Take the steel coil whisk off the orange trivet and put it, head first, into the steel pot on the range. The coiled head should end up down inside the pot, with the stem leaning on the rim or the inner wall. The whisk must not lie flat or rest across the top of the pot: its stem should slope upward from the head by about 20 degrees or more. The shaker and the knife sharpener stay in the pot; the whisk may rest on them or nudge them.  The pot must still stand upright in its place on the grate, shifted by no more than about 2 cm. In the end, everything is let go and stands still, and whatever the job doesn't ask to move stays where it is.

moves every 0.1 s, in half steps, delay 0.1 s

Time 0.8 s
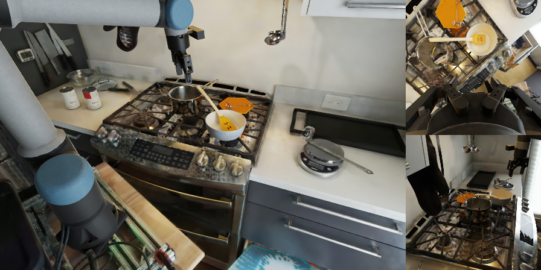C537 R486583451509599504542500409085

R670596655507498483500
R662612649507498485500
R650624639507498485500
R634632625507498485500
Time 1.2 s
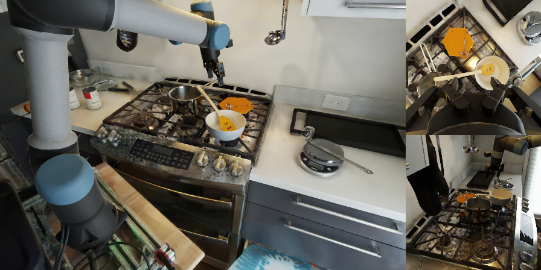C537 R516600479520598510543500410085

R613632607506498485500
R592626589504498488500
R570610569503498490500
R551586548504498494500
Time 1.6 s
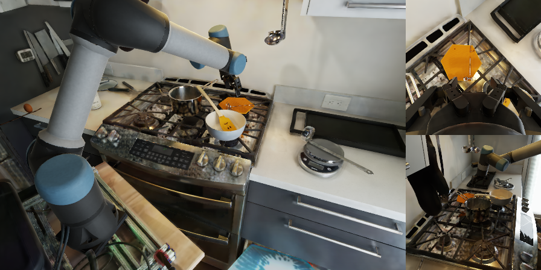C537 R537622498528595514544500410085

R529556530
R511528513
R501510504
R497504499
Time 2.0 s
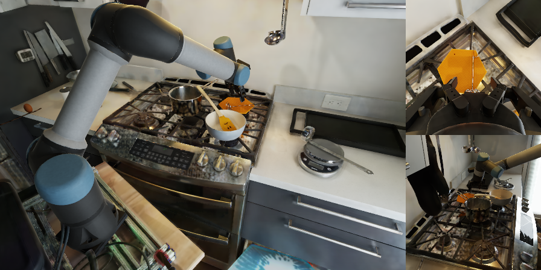C537 R542630503530594516544501410085

R497504499
R497504499
R497504499
R497504499
R497504499
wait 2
R506512504497500503478
R511520507494502508478
R517526511493502511481
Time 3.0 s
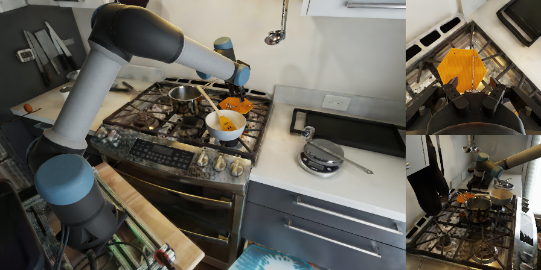C537 R543632504528595514544500410068

R514522510495502510495
R515520507497500510480
R515516506497500510480
R515516506496500508482
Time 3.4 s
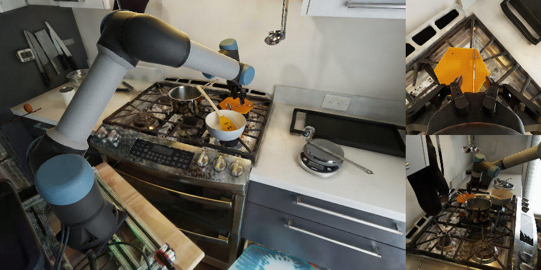C537 R544636505523597511544500410053

R513514506496500508500
R512512504498500505500
R512510504498502505500
R510508503498502505500
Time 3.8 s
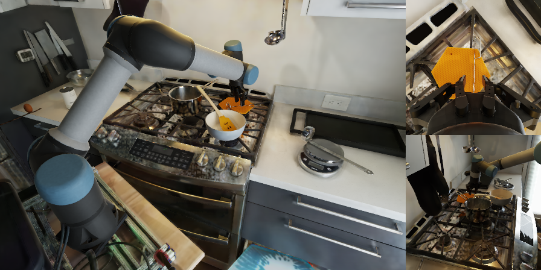C537 R546639506519598509544500410042

R510508503498502505482
R509506501499500504482
R509508501499500504485
R509506501
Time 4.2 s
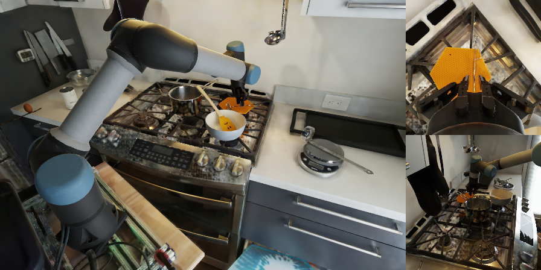C537 R547640507516598508544500410025

R509506501499500503500
R509504501499502503500
R506504500
R506504500499502503500
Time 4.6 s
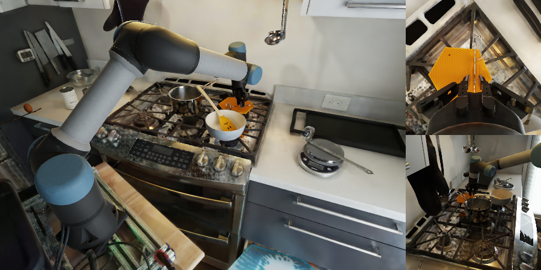C537 R547642507514599507544500410025

R506504500
R509504501499500503500
R506504500
R506504500499500504500
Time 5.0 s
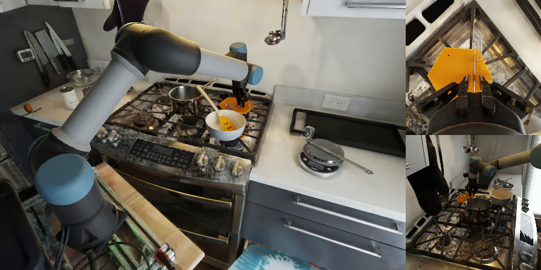C537 R548643507513599506544500410025

R506504500
R508504499
R506504500499500503500
R506504500
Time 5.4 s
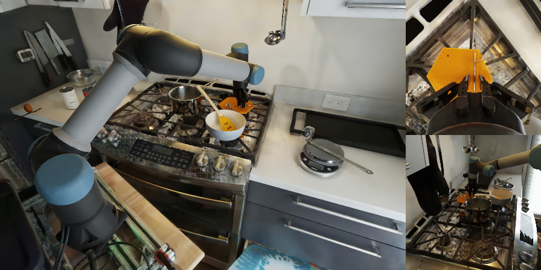C537 R548643508511599505544500410025

R507504502
R506502500
R506500500
R506498498
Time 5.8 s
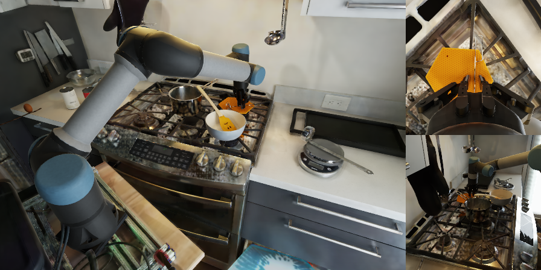C537 R549644508510599505544500410025

R504498499
R504498499
R504498501
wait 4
R500500500499500503475
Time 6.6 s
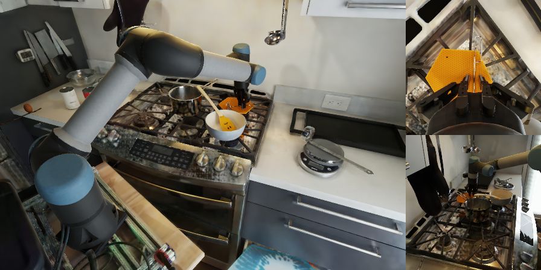C537 R549644508510599505544500410025

R500500500499500503475
R500500500500500500478
R500500500500500500492
hold
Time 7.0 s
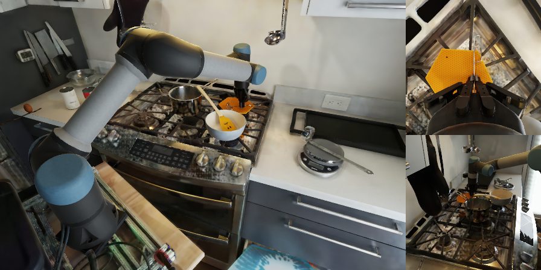C537 R549644508509599505544500410004

hold
hold
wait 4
R497488499501500497496
R495476498502500495496
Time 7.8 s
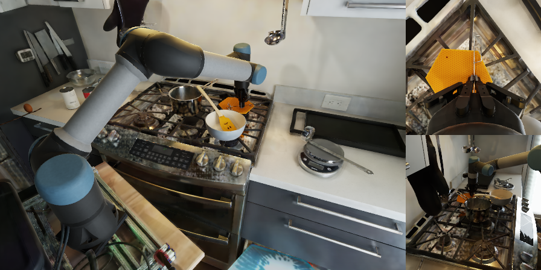C537 R549644508509599504544500410004

R492466496504500492496
R493466498504500492496
R493464498504500492496
R491462499504500492496
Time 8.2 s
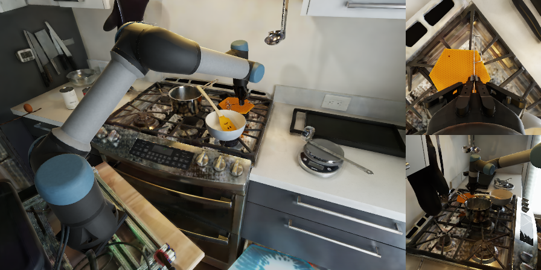C537 R548639507513599506544500410004

R489460498504500492496
R489462499502500495496
R490464497502500495496
R489464498
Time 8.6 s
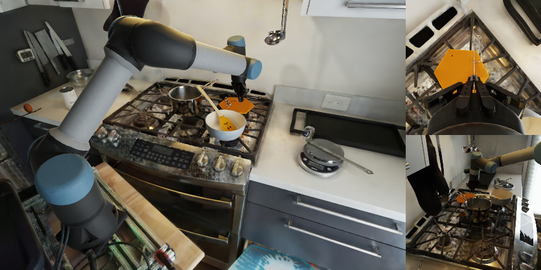C537 R547634506516598508544500410004

R488462496502500495496
R489462498502500495496
R489464498502500495496
R487462498502500495496
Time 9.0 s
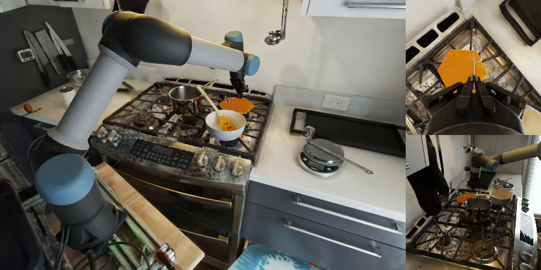C537 R545628505519598509544500410004

R486462496
R486464496502500495496
R488464496
R487464498502500495496
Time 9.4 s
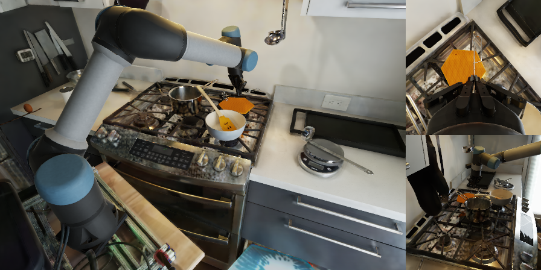C537 R543623504521597510544499410004

R488462496
R486464496502500495496
R488464496
R486464496502500495496
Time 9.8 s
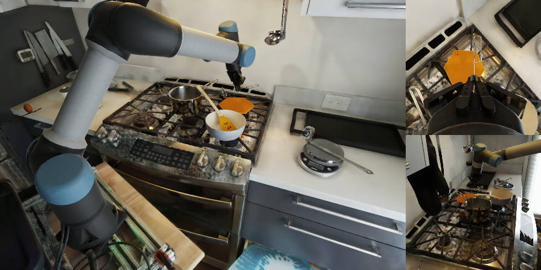C537 R541617504523597511544499410004

R488462496503500497496
R486464496504500494496
R488464496
R488464496
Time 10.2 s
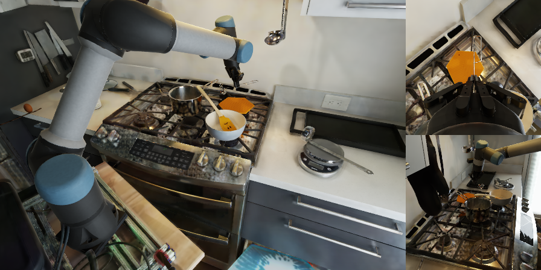C537 R539612503526596512544500410004

R488462496503500497496
R486464496
R491476499
R496486499
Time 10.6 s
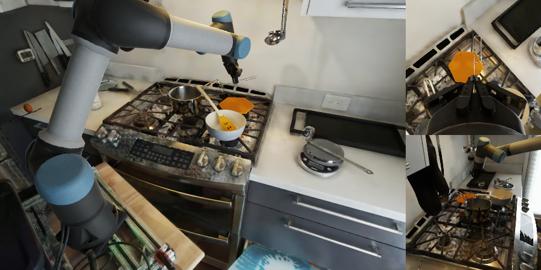C537 R538607502527595513544500410004

R498494501
R498494501
R498494501
R498494501
R498496501
hold
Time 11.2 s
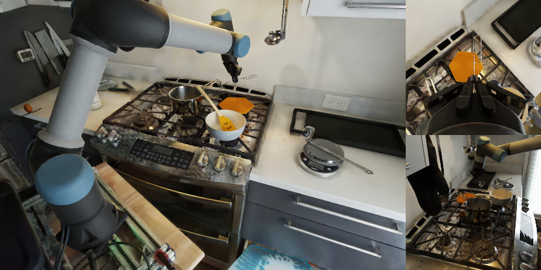C537 R537606502527595514544500410004

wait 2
R482496504499498498496
R433488508501490497496
R364478511502480495496
R305472506504470494496
